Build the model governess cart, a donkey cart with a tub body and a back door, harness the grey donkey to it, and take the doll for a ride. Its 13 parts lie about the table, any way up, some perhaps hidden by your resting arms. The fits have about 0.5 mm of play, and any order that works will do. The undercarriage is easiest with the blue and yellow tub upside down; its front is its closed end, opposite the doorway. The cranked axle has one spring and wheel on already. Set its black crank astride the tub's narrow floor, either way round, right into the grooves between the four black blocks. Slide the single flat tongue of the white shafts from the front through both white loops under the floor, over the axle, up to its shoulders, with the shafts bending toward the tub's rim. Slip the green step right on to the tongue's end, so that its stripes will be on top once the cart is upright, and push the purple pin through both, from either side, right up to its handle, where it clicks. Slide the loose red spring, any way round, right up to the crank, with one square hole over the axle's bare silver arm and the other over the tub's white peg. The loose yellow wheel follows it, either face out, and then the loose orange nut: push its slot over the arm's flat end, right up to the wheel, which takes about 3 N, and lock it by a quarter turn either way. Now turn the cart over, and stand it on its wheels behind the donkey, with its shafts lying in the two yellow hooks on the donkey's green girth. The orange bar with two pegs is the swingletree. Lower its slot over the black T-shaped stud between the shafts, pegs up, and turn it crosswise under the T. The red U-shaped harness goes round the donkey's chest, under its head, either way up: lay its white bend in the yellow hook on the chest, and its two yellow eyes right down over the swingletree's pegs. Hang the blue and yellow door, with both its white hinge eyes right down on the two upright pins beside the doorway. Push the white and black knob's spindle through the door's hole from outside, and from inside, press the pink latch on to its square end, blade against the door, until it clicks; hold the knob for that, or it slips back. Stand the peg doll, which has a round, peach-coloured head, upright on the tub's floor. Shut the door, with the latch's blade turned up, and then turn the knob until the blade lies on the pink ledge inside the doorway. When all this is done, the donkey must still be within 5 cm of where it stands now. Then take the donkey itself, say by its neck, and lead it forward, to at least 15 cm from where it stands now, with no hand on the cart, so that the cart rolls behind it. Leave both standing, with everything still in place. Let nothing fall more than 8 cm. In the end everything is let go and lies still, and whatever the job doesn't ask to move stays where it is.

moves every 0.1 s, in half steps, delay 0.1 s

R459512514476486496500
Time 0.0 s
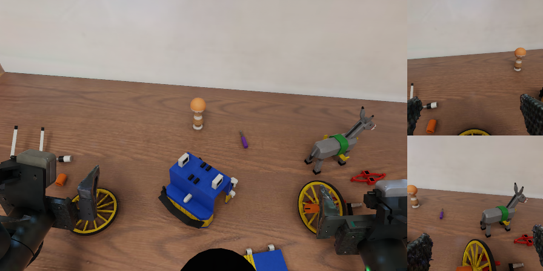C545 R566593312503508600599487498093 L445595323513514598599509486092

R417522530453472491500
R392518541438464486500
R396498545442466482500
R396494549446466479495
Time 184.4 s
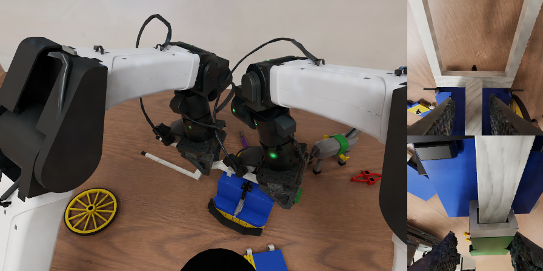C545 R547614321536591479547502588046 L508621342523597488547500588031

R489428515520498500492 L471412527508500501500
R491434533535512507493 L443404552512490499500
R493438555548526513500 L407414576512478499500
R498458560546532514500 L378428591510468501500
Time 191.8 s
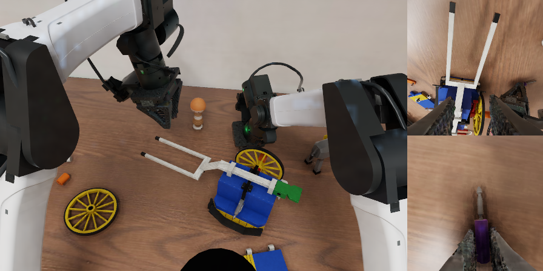C545 R535640382493587549599500514011 L486599356524597495528498596031

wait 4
R502484498
R502468498
R500432500
R499396506
R492352503513502505500
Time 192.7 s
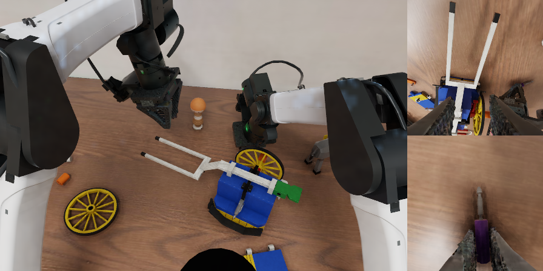C545 R535639380494590543599500514011 L486599356524597495528498596031

R484316498519506508500
R477316472524514516500
R473336450526520521500
R469376409521526526500 L523504488506528501495
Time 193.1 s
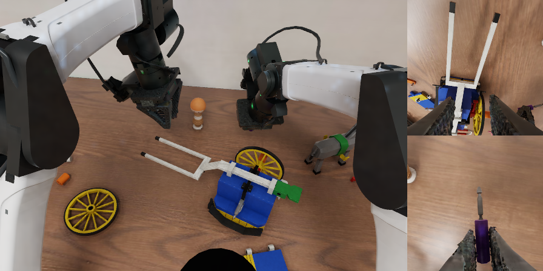C545 R535617378492587548599503510011 L486599356524597495528498596031

R470414378515532531500 L544508476513558505495
R480444361512536535500 L557514464515582507492
R490454358512540539500 L566518457517596508495
R504472357512542541500 L562522458517600510492
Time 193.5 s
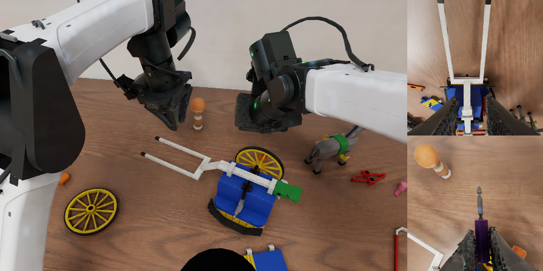C545 R529602359485581557598519499011 L492599353522597494551494586023

R510486358510542543500 L554526460517602512494
R518510359509542545500 L554526460517602512492
R521524365507542546500 L555530462515604513495
R525544373505540548500 L555532462513604513494
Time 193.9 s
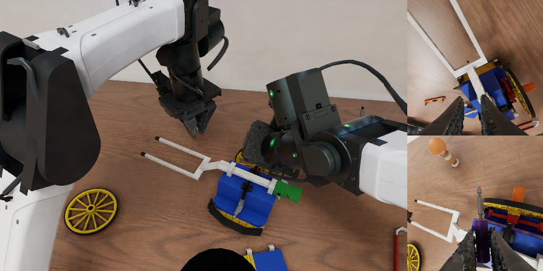C545 R529600335478573565590541485011 L502600347516598494586489551013

R530556380503538550500 L555532462513604513500
R533574390501538552500 L557524464515604511500
R532586396499536552500 L559516466515606509500
R524564435498528536500 L561514470515606509493
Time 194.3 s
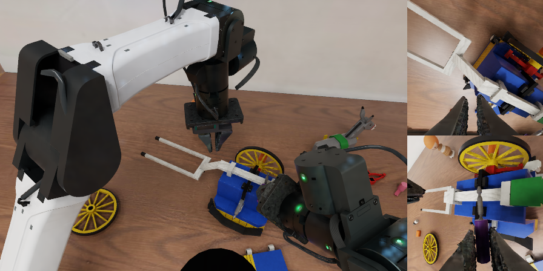C545 R531607317471564571575561475011 L509604341509599492599491509007

R517538470496520520500 L559514470515606509493
R512514495499514508500 L557516466513606511500
R512514495500508502500 L557514466513604511500
R512514495500506500500 L540508478511576507500
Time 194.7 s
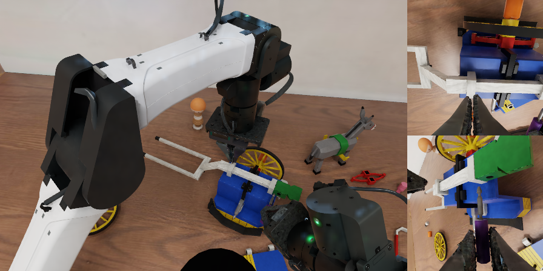C545 R533612310468560573562572468011 L519607337504600495591494458000

R512514495 L521504488509546505500
R510512497 L506500497506524503500
R506506499 L502498500504514504500
L502498498502508504500
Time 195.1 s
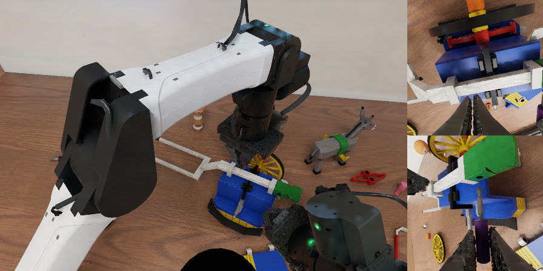C545 R534614309469561573561572466011 L524608334501600497575497434000

L504500500502506502500
L504502498
L504504496
L501502494
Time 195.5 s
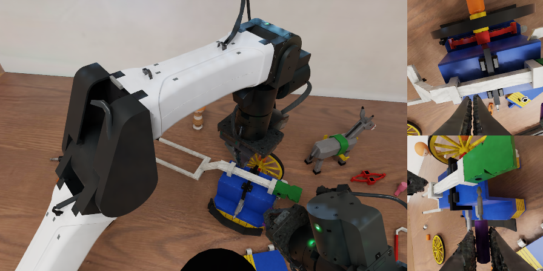C545 R534614309470560574561572466011 L524607334500600498573499432000

L502502496
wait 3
L502510498
L504518500500496498500
L502524498
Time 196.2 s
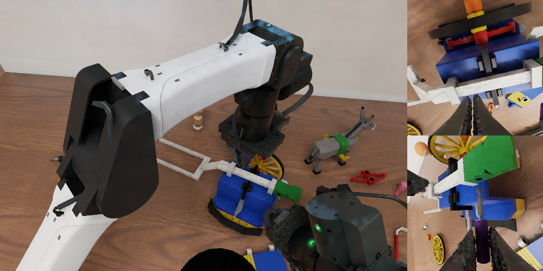C545 R534614309470560574561572466011 L524608334500600498572499431000

L497524494
L495516494
L497510494
L497506494
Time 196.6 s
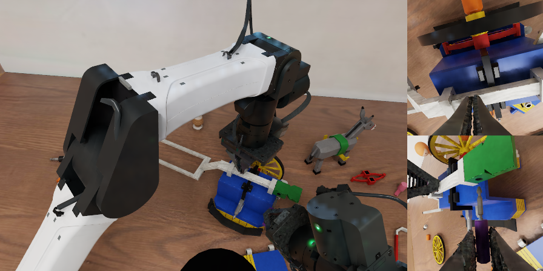C545 R534614309470560574561572466011 L524612334499600498572499431000

L497506494
L495510494498496500500
L495516492496496502500
L493522491496496504500
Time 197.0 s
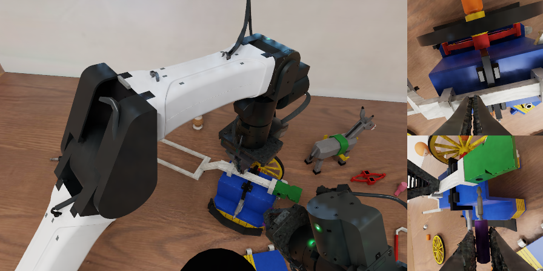C545 R534614309470560574561572466011 L524613334500600498572499431000

L491526489494496505500
L489530489493496507500
L489532487493496507500
L489532487493496507500
L489532487493496507500
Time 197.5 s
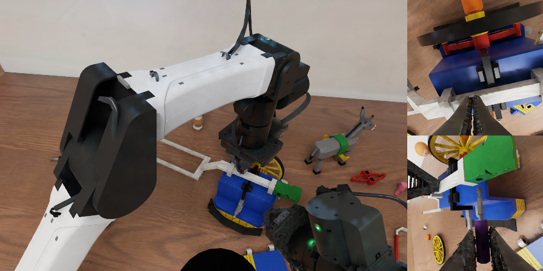C545 R534614309470560574561572466011 L524613334500600499572499431000

L489532487493496507500
L489532487493496507500
L489532489493496507500
L489532487491496507500
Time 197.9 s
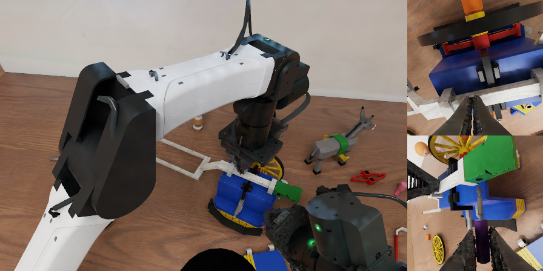C545 R534614309470560574561572466011 L524613334500600499572499431000

L489532487491496507500
L489532487493498507500
R504502502502498502500 L489532489493496507500
R509502505503496506500 L489532487491496507500
R511504505503494506500 L489532487491496507500
R504502504500494504500 L489532489493496507500
R498502498500494502500 L489532489493496507500
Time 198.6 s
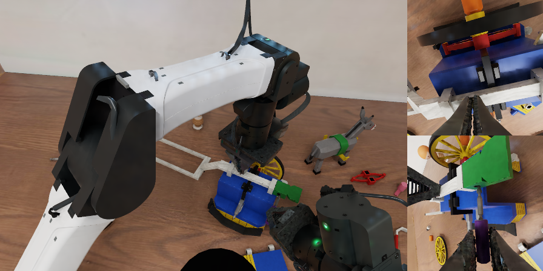C545 R536614310468558575559574468011 L524613334500600499572499431000

R496500498 L489532487491496507500
L489532487491496507500
L489532487493498507500
L489532489493496507500
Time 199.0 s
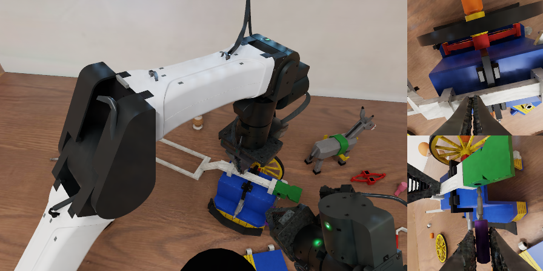C545 R535614310467558575559575469011 L524613334500600499572499431000

L489532487491496507500
L489532487491496507500
R500500500500500498500 L489532489491496507500
R500500500500500496500 L489532489491496507500
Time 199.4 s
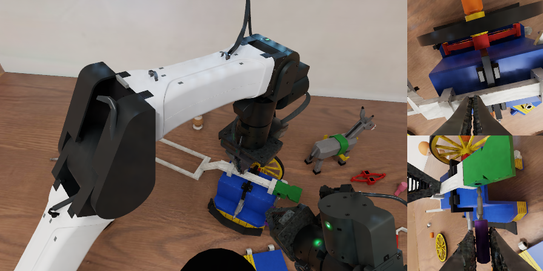C545 R535614310466558574559575469011 L524613334500600499572499431000

L491532487491498507500
L489532489491496507500
L489532489491496507500
L491532489493496507500
L489532489493496507500
L489532487491496507500
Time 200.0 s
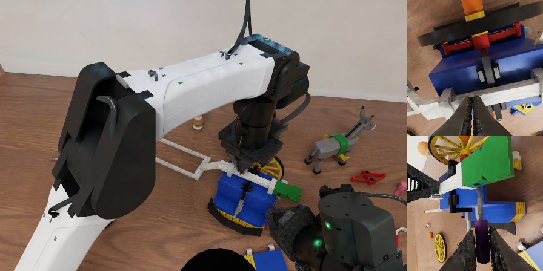C545 R536615310467558574560574469011 L524613334500600499572499431000

R498494502 L489532487491496507500
R498494502 L489532489491496507500
R498492502 L489532487491496507500
R498492502 L489532487491496507500
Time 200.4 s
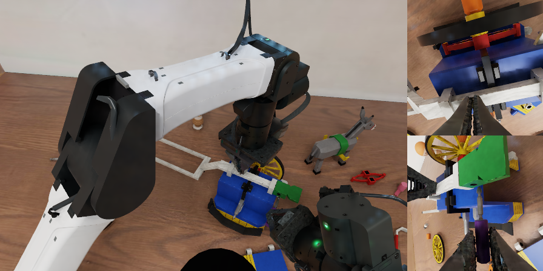C545 R536615310468559574560573468011 L524613334500600499572499431000

R498492502 L489532489491496507500
R498490502 L489532489491496507500
R498492502 L489532489491496507500
R498494502 L489532489493496507500
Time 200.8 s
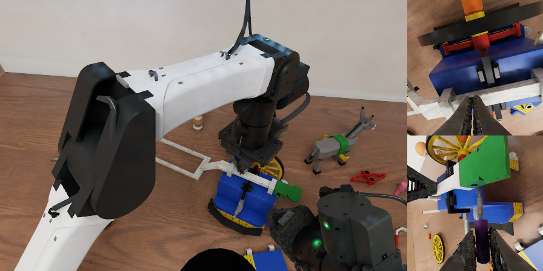C545 R536615310468559574560573468011 L524613334500600499572499431000

L489532489493496507500
L489532487491496509500
L489532487491496507500
R498496500 L491532489493498507500
R496496500 L489532489491496507500
R498496500 L489532487491496507500
L489532487491496507500
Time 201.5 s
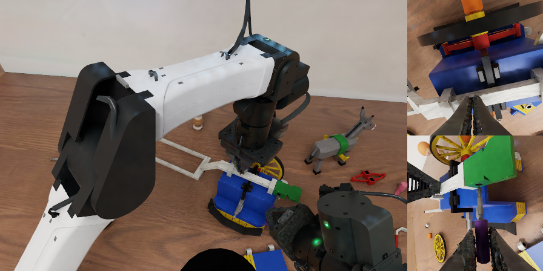C545 R535614310467558574560573469011 L524613334500600499572499431000

L489532489491496507500
L489532487491496507500
L489532489491496507500
L489532489491496507500
L489532489491496507500
L489532489493496507500
R505500506 L489532489491496507500
R507500511 L489532487491496509500
R503500508 L489532487491496507500
R498502504 L491532489493496507500
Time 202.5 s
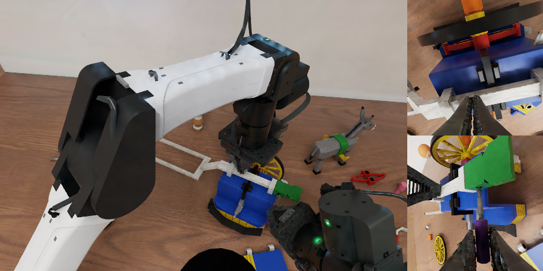C545 R536614311468558575560573468011 L524613334500600499572499431000

R498500504 L489532489491496507500
R498500504 L489532487491496507500
R498500504 L489532487491496507500
R498498502 L489532487491496507500
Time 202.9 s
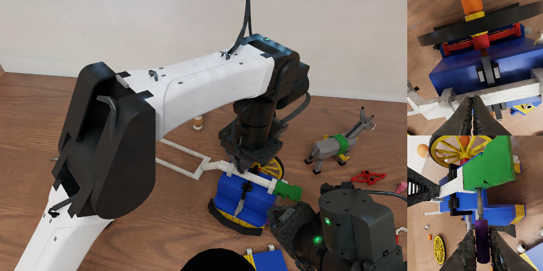C545 R536614311468559575560573468011 L524613334500600499572499431000

R496500500 L489532489491496507500
R496500500 L489532489491496507500
L489532487491496507500
L489532487491496507500
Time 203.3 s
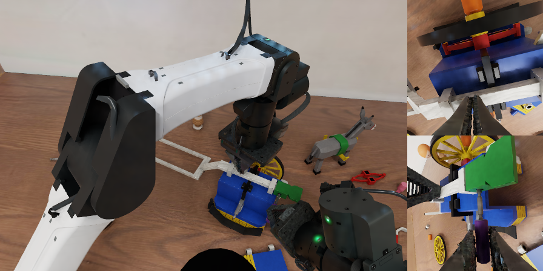C545 R536614311468558575560573469011 L524613334500600499572499431000

L489532487491496507500
R500500502 L489532489491496507500
R503500506 L489532487491496507500
R505500510 L489532487491496507500
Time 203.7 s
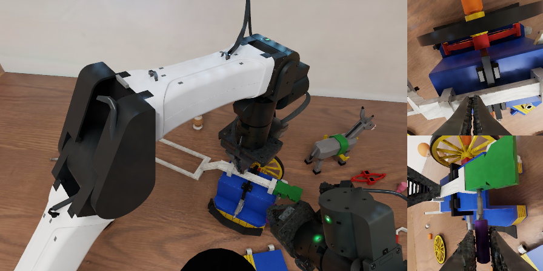C545 R536614311467558574560573469011 L524613334500600499572499431000

R505498514 L489532487491496507500
R508498515 L489532489491496507500
R508498515 L489532489491496507500
R505498514 L489532487491496507500
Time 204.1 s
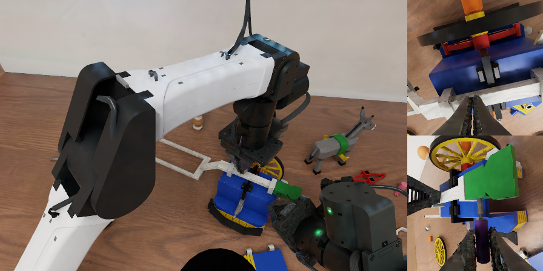C545 R537614314467558574560574468011 L524613334500600499572499431000

R505498514 L489532489491496507500
R507498513 L489532487491496507500
R507498513 L491532487491498507500
R505498514 L489532487491496507500
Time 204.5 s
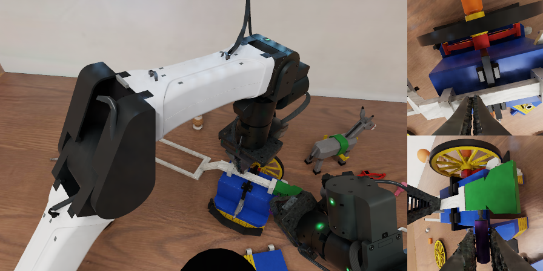C545 R539614316467559574560574468011 L524613334500600499572499431000

R506498516 L489532489491496507500
R505498514 L489532487491498507500
R505498510 L489532489491496507500
R505498508 L491532487491498507500
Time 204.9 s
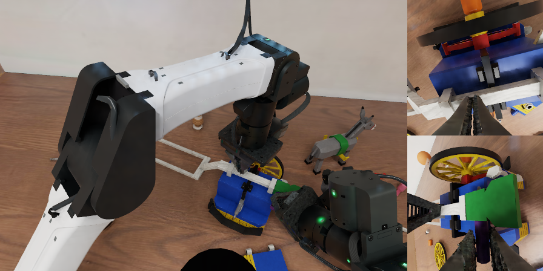C545 R539614318467559574560573468011 L524613334500600499572499431000

R503498506 L491532487491496507500
R502498504 L491532487491496507500
R502498504 L491532487491496507500
R502498504 L491532487491496507500
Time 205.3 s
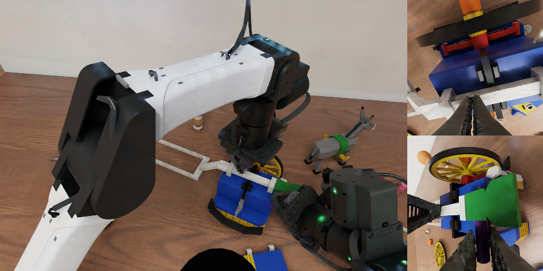C545 R540614318466559574560574469011 L524613334500600500572500431000

R502498504 L491532487491496507500
R502498502 L491532487491496507500
R502498502 L490532485491496507500
R502498502 L490532485491496507500
R502498502 L490532485491496507500
R502498502 L490532485491496507500
R502498502 L490532485491496507500
L490532485491496507500
L490532485491496507500
L490532485491496507500
L490532485491496507500
L490532485491498507500
L490532485491496507500
L490532485491496507500
L490532485491496507500
R502500502500502500514 L490532485491498507500
R502500502500502500512 L490532485491498507500
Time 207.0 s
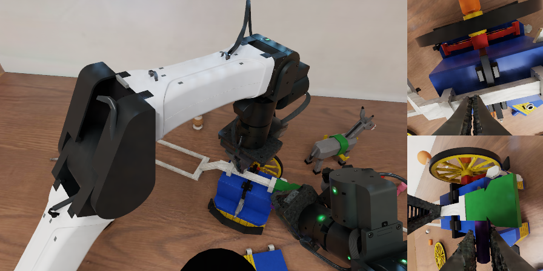C545 R540614319467559574560574469014 L524613334500600500572500431000

R500502498500502500506 L490532485491498507500
R497510492 L490532485491496507500
R497510492 L490532485491496507500
R497510492496498502500 L490532485491498507500
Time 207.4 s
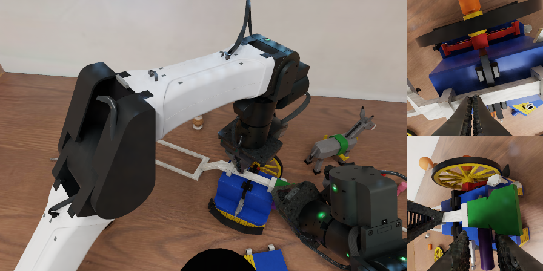C545 R541613320469558575561573468023 L524613334500600500572500431000

R495510490496496502500 L490532485491498507500
R495510490496496502500 L490532485491496507500
R498502480496496502500 L490532485491496507500
R503494472 L490532485491498507500
R522474458500496498500 L490532485491498507500
R539460448501494494500 L490532485491498507500
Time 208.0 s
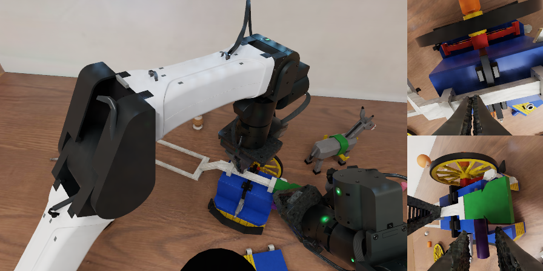C545 R542613316469560574561572466023 L524613334500600500572500431000

R575458484516484474505 L490532485491496507500
R599458528528470457505 L490532485491496507500
R611472547530456441507 L490532485491498507500
R605482546527444433505 L490532485491498507500
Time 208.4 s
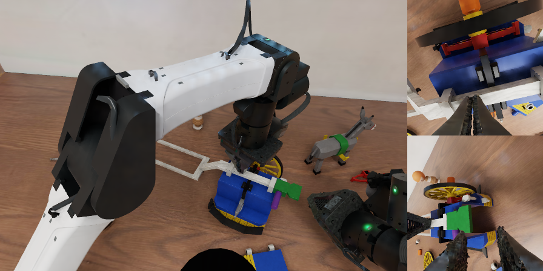C545 R559610314479561576567566466028 L524613334500600500572500431000

R603478548531440429507 L490532485491496507500
R605472550535440426505 L490532485491498507500
R608476552537444424505 L490532485491498507500
R610482551535448424500 L490532485491496507500
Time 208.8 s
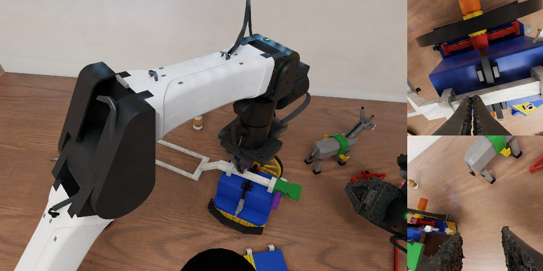C545 R581610322485560578589542485036 L524613334500600500572500431000

R603498548531456431500 L490532485491496507500
R599514544526462439500 L490532485491496507500
R586548536518470456500 L490532485491498507500
R580572532513476469500 L490532485491498507500
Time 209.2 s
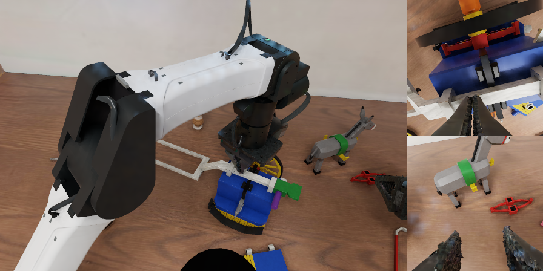C545 R598612329490554583599515502038 L524613334500600500572500431000

R569594529508482483500 L490532485491496507500
R565606528505486491500 L490532485491496507500
R540568518506490495500 L490532485491498507500
R517526508506492497500 L490532485491498507500
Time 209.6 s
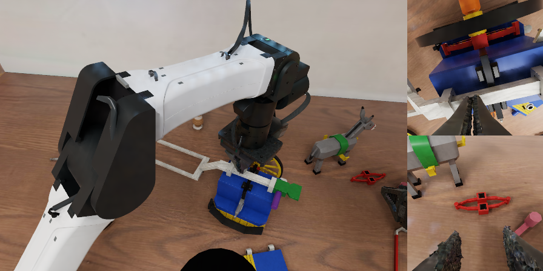C545 R613630334491553584600502510038 L524613334500600500572500431000

R503492508508492495500 L490532485491496507500
R503488506506492497500 L490532485491496507500
R503490506506494497500 L490532485491498507500
R503492506506494499500 L490532485491498507500
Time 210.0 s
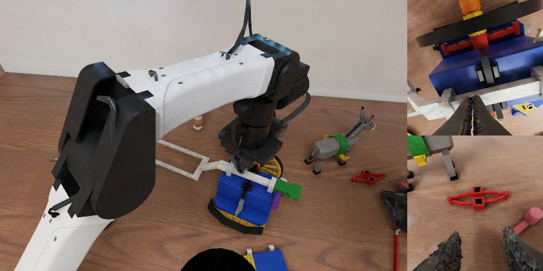C545 R614632334490552585599501511038 L524613334500600500572500431000

R500496502 L490532485491496507500
L490532485491496507500
L490532485491498507500
L490532485491498507500
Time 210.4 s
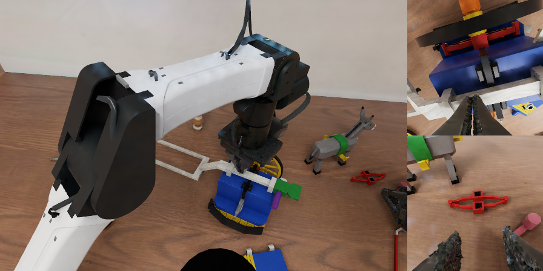C545 R614631335488550586599500513038 L524613334500600500572500431000

L490532485491496507500
L490532485491496507500
L490532485491498507500
R498510516 L490532485491498507500
R493520533 L490532485491496507500
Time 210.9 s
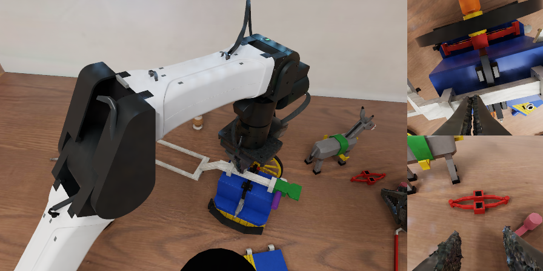C545 R614631335488550586599500514038 L524613334500600500572500431000

R490528539 L490532485491496507500
R486530540494502505500 L490532485491498507500
R492522525494504505500 L490532485491496507500
R498514518496506502500 L490532485491496507500
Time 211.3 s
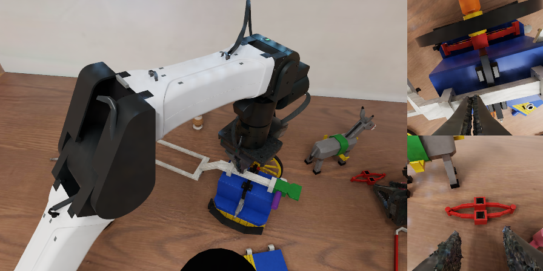C545 R613634341486549586599500516038 L524613334500600500572500431000

R500512516496506500500 L490532485491498507500
R498514518496506500500 L490532485491498507500
R496516520496506500500 L490532485491496507500
R498516518494506503500 L490532485491496507500
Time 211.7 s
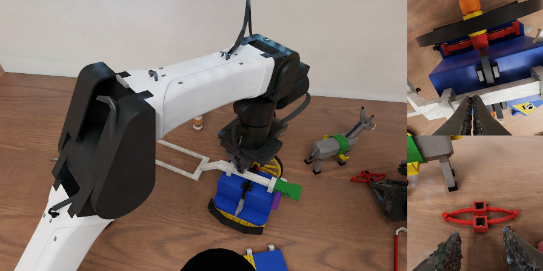C545 R613636343487548587599500516038 L524613334500600500572500431000

R498516518494506503500 L490532485491498507500
R499514514496506500500 L490532485491498507500
R497514512496504500500 L490532485491496507500
R497514514494504503500 L490532485491498507500
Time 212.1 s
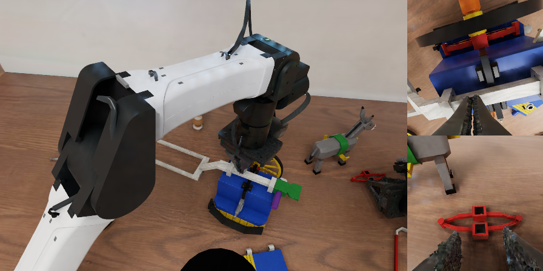C545 R613637346487548587599500515038 L524613334500600500572500431000

R497512514496504500500 L490532485491498507500
R497510510496504500500 L490532485491498507500
R496510504496506500500 L490532485491496507500
R498508504496506500500 L490532485491498507500
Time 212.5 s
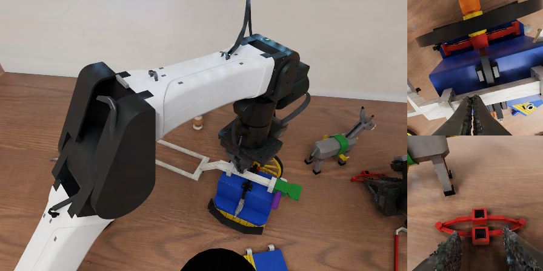C545 R612638347487548586599500515038 L524613334500600500572500431000

R498508502496504500500 L490532485491498507500
R496510502494504503500 L490532485491496507500
R498508500496504502462 L490532485491496507500
R498506500496502502462 L490532485491498507500
